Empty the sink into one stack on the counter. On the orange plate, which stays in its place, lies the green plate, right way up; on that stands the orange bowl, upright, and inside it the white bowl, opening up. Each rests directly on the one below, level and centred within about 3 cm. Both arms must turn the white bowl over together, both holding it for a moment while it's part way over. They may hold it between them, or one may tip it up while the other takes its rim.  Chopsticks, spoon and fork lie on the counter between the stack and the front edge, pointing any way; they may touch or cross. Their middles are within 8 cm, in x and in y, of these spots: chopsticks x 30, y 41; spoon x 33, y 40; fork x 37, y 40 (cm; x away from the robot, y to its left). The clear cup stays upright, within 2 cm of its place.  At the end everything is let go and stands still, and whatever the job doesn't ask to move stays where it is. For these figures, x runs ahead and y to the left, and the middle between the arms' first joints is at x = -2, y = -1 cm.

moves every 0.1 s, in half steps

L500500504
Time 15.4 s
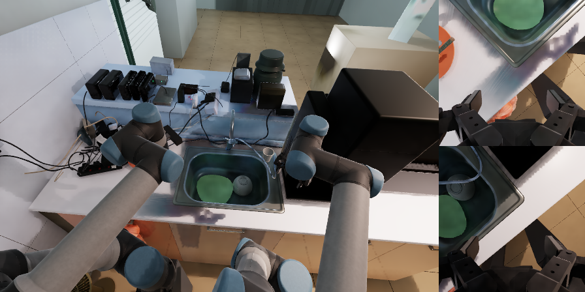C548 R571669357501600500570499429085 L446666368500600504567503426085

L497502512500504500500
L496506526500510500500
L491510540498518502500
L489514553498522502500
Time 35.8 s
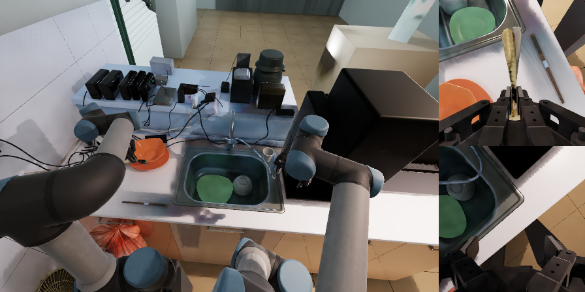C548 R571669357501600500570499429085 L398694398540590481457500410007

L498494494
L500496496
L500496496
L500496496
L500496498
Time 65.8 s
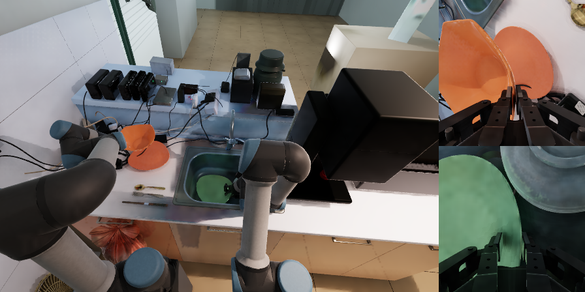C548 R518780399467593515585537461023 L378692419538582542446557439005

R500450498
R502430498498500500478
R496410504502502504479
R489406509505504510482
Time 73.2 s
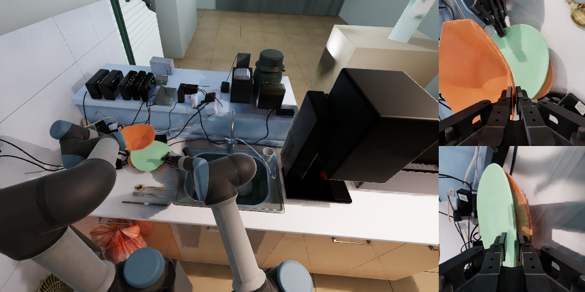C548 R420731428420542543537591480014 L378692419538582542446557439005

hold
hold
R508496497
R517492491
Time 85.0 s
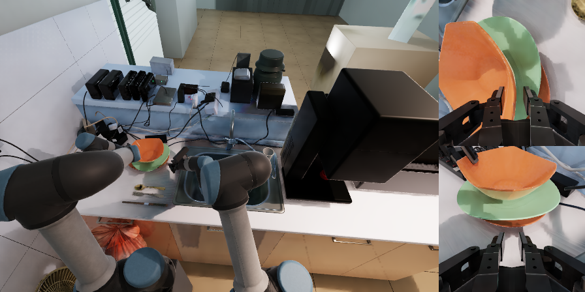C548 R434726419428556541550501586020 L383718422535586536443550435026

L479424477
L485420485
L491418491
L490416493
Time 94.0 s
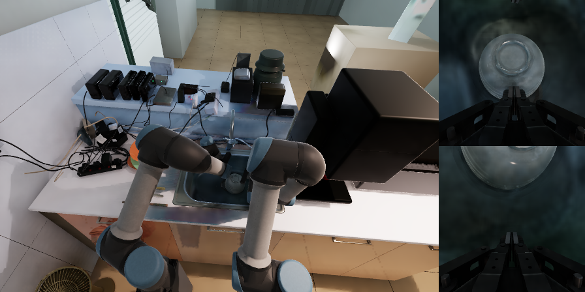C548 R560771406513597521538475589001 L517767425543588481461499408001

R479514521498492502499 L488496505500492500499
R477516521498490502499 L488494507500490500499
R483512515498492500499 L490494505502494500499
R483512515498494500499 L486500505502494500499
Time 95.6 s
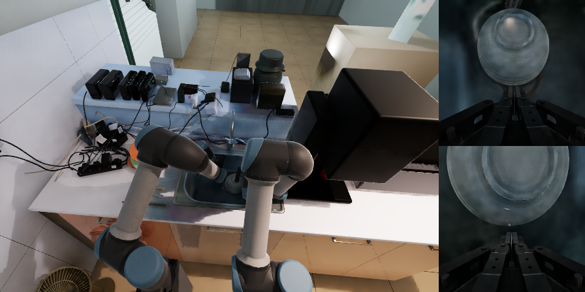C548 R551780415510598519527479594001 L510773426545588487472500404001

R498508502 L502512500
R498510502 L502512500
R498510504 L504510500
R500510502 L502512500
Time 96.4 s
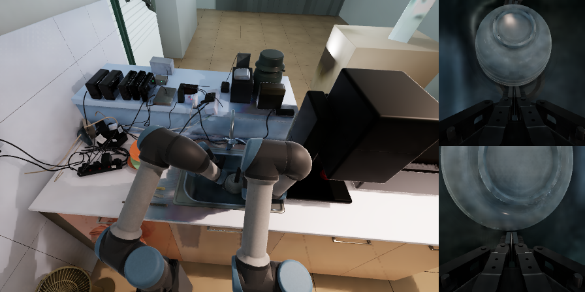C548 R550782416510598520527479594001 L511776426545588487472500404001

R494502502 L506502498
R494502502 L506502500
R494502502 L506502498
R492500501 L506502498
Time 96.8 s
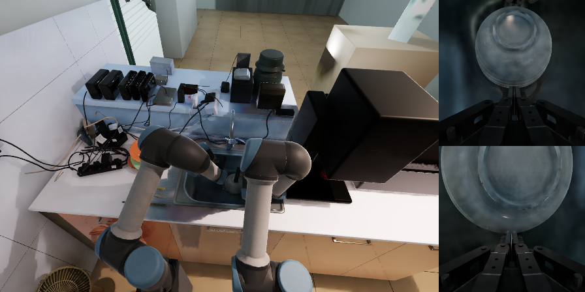C548 R550782416510598520527479594001 L512776426545588487472500404001

R492500501 L506502498
R492502501 L506502498
R492500501 L508502499
R492500501 L508502499
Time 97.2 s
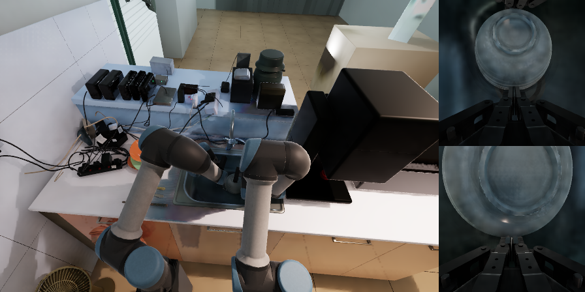C548 R549782416510598519527479594001 L513776426545588487472500404001

R492500501 L506500498
R494498502 L504500500
R494500502
R496500502 L504502500
R496498502 L504502498
R496498502
R494498502
R494498502
R496498502
R496498502
R492496501 L506498498
R488494503 L510496499
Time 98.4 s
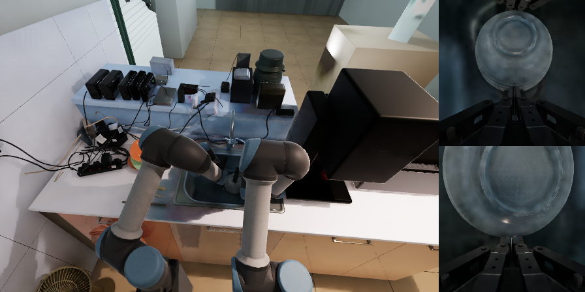C548 R548782416510598519527479594001 L513776426545588487472500404001

R488490497500502502499 L510492495500504500499
R490486495502504502499 L510488493
R489484485502506502499 L511486487500510498499
R487484479502510500499 L511488483500512498499
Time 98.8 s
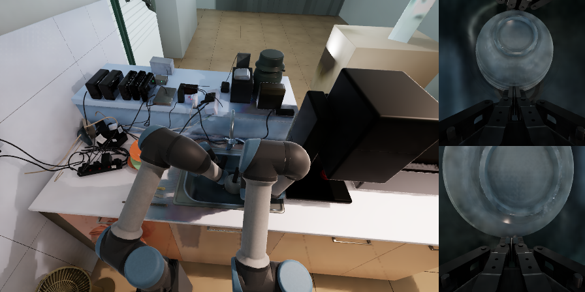C548 R548781415510598518530479593001 L513775425545588486471500404001

R487486479502508500499 L511490483500512498499
R487486479502510502499 L511490483500512498499
R487486477502508504499 L511490481498512498499
R488484473502512504499 L511492479498514498499
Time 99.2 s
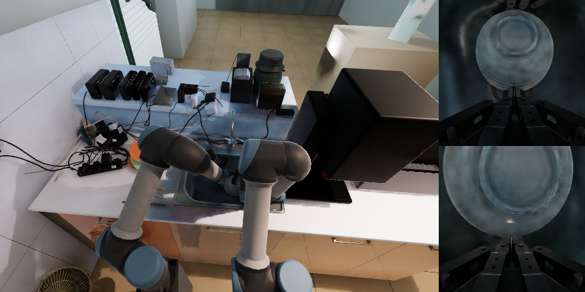C548 R547780409511598517537480591001 L513774422543588482463499407001

R488484473502512504499 L511492479498514498499
R488486473504512504499 L511492479500516498499
R486486473504512506499 L512492477500516496499
R486486473504512506499 L512494477500514496499
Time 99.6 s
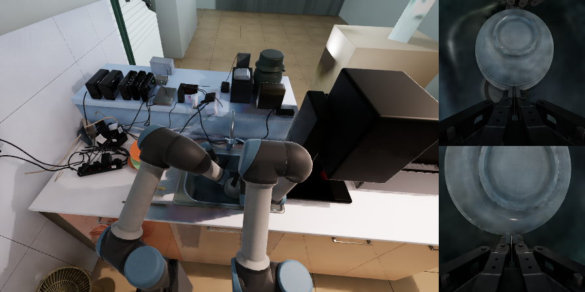C548 R546779403511598516545481587001 L513774419542588479455500410001

R486486475502512506499 L512494477498514496499
R487482477503510508499 L511492479498514498499
R487480477505510510499 L511492479498514496499
R487478477507510512499 L511492481498514496499
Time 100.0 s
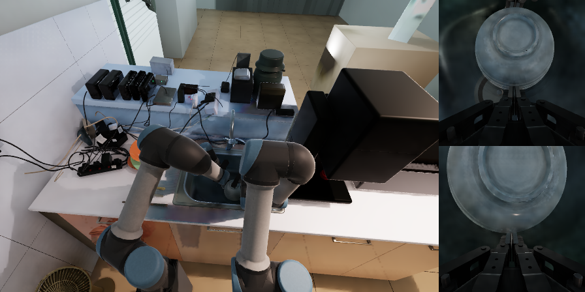C548 R545777397508598516552483584001 L513774416541588475449500414001

R489482485507508510499 L511494483498510496499
R489478489509508513499 L509494485496510496499
R489474491509508515499 L509492487496508494499
R488472493509506515499 L509492489496508494499
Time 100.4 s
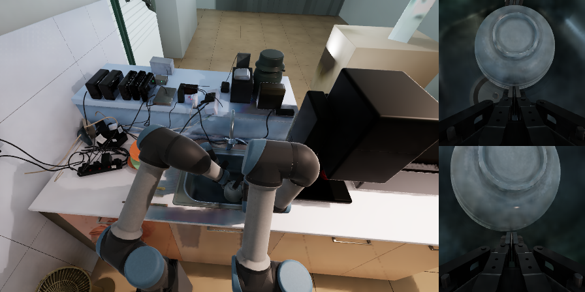C548 R544775394503598518557484581001 L513774414541587472445499417001

R490472501511502515499 L508494493496506494499
R492472507513500515499 L508494495496504494499
R491470509515500515499 L508496497496502494499
R491476509511500511499 L508498495496500496499
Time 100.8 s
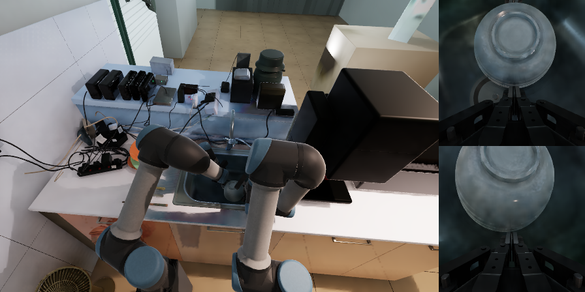C548 R544771393495597524560484579001 L512773414543585470443500418001

R491478509511500511499 L508500495496500496499
R491478509511498513499 L508500495496502494499
R491476509513498515499 L508500495496502494499
R491476509511498515499 L508500495496502494499
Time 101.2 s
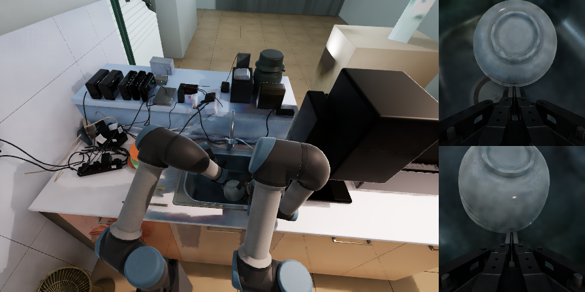C548 R543769393488595528561484578001 L512773415545584469443500418001

R492482507509500511499 L510500495
R492482507509500511499 L510500495496500496499
R492484507509498511499 L510500495496500496499
R492484507509498513499 L510500493494500496499
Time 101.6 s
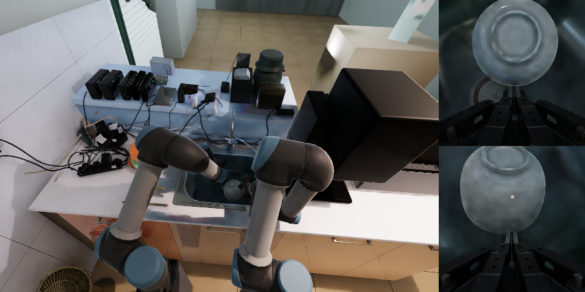C548 R543767394483593532562485577001 L512774415546583469443500417001

R492484505509498511499 L510500493496502496499
R490486503509500511499 L510498493496502496499
R490490503505498508499 L510498495
R490492503505498508499 L510498495
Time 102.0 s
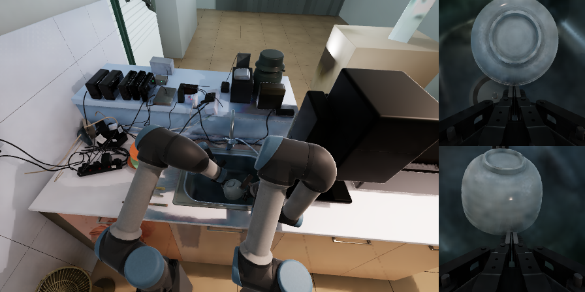C548 R543765394479591536563484576001 L511774415546583468443500418001

R492492503506498506499 L512498493
R492490503507500508499 L512498493496502496499
R492492501505500508499 L512498493496502494499
R490492501505498508499 L512498493496502494499
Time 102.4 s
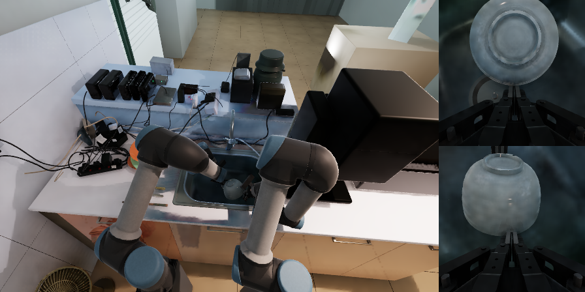C548 R542764394476589539563484576001 L511774415547582467443500418001

R490492501505498508499 L512498493
R490494501504498506499 L512498495
R492496499503498508499 L512498495
R490496499503498508499 L512496495496500496499
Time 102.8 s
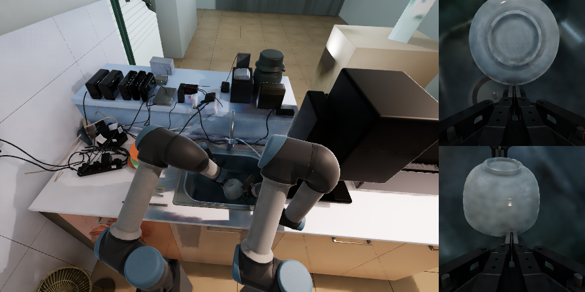C548 R542763394472587541563485576001 L511774415547582467443500418001

R490494501505498508499 L512496493496500496499
R490492501505500508499 L512496495496500496499
R492494499504500506499 L514498495
R492496499502500506499 L514496495
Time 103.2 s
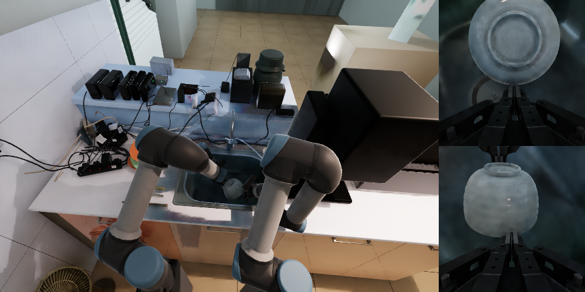C548 R542762395470585543564485575001 L511775415548581466443499418001

R492500497 L512496493
R492500499 L512494495
R492500499 L512494495
R492500499 L514494495
R492500497 L512494495
R492500497 L512494495
R492500497 L512494495
R492496499504498506499 L514496495498502494499
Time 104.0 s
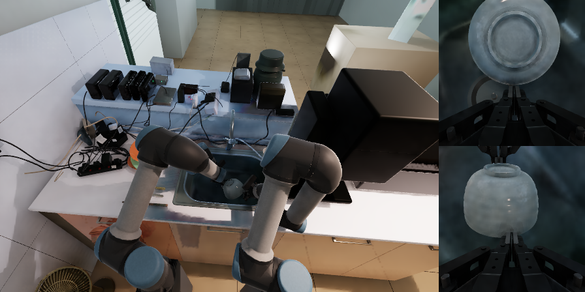C548 R542762395469585543564485575001 L511775415548581466443499418001

R490490501507498512499 L514496495496502494499
R486486501511498517499 L514496495497502492499
R486484501513498519499 L514494495496500494499
R486486499513498519499 L514496495497500492499
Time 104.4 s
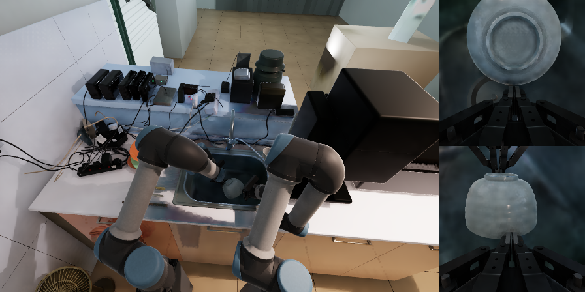C548 R541760395462578549565486574001 L512775415550579465443500418001

R486486501513498519499 L514496493496500494499
R486488499509498517499 L514498493495502492499
R488488499507500514499 L514498495496502494499
R488490499505500512499 L516500495497502492499
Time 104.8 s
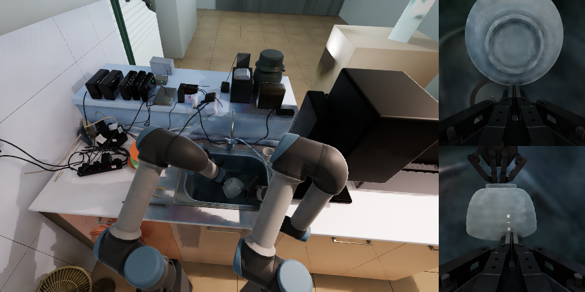C548 R540757396455571553566487574001 L512776414552577464443499418001

R486492501505500508499 L514502495496500494499
R486494501503498508499 L516506493497500492499
R486494501502498506499 L516506495496500494499
R486494501501498508499 L518506495496502494499
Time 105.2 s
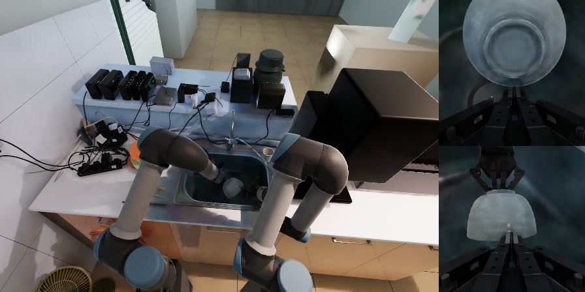C548 R538756397452568555567488573001 L512778414553576463443499418001

R486494501504500506499 L518504495
R486494503504500506499 L518504493
R488496503504500506499 L516502493
R488496501502498506499 L516502495
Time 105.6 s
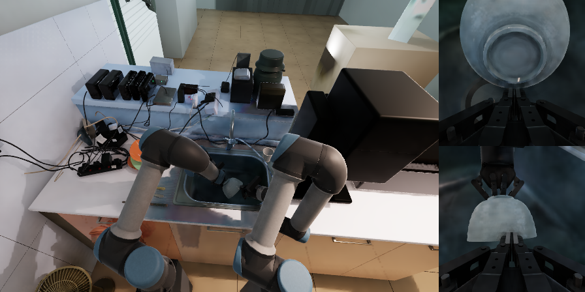C548 R537754398450566557567488573001 L513780413553575462443499418001

R490496501502498506499 L516502495
R492498501 L516500495
R494498502 L514500497
R496498498 L512498499
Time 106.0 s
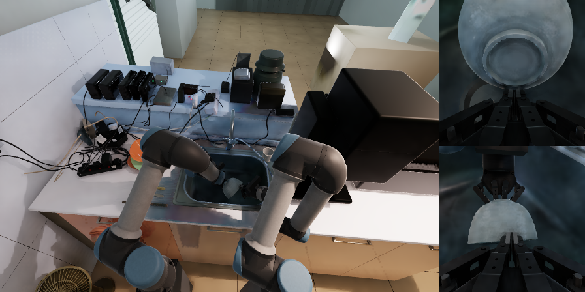C548 R536754398448564557567489573001 L514781413554575462443499418001

R496498498 L512498499
R496498500 L508498499502500498516
R496498502 L506498500504500500516
R494496502 L504498502504500504532
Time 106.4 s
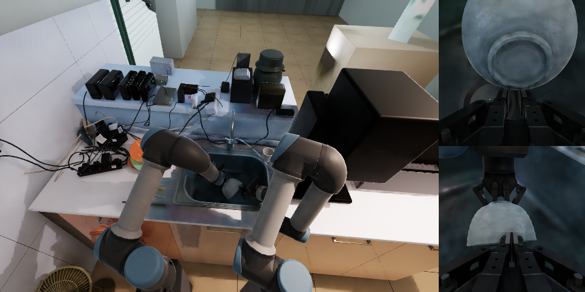C548 R535753398448564557567489573001 L514781413553576462443500418016

R494496504 L502496504504500506520
R494494506 L497496508504500506528
R494492506 L493494510506500504515
R498482502 L489494513508500506511
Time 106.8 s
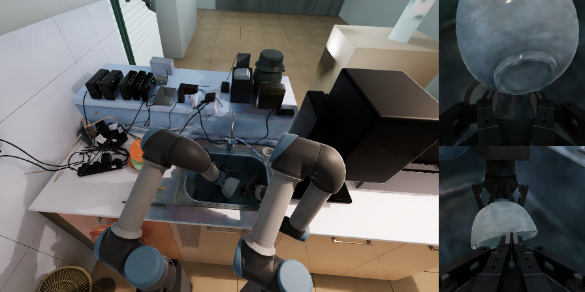C548 R534753399448564557567490573001 L513782414550579464443499418045

R504474498 L485492515509500509500
R510470493 L487492515507500508500
R513470489 L491492511506500506500
R515472485 L494492508504500504500
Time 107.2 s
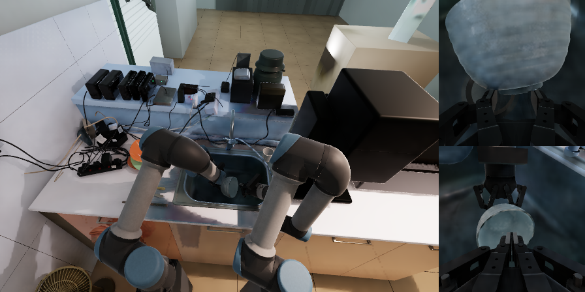C548 R535749398448564557567489573001 L510782415546582467443499418045

R515470485 L494492508506500504500
R515472483 L496492508506500504500
R515470483 L495492510506500506500
R515472483 L495492510504500506500
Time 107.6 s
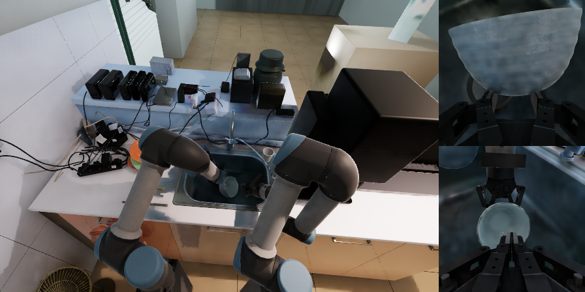C548 R538743394448564557567489573001 L509781417543585469443499418045

R511480489 L496492506
R509480489 L496492506504500502500
R509478487 L496492508504500504500
R511472483 L493492512506500506500
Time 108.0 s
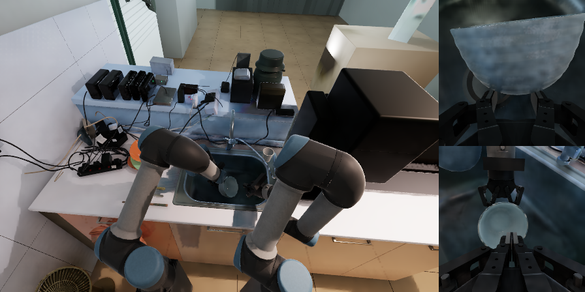C548 R540740392448564557567489573001 L507781417541587471443499418045

R511472481 L493490512506500506500
R509472481 L493490510506500504500
R509470481 L493490510506500504500
R509472483 L493492510506500506500
